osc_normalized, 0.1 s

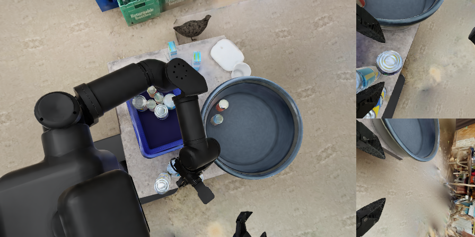R 482 -348 205, 78 19 -59, 25 -97 1, 95. L 270 -94 178, 12 -31 -94, -94 -33 -1, 95. Camera 239 81 1113, 4 11 -99, 95 -30 1

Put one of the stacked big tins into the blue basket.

[0.000, 0.000, 0.000, 0.000, 0.000, 0.000, -1.00, 0.006, -0.014, -0.002, 0.000, 0.000, 0.000, -1.00]
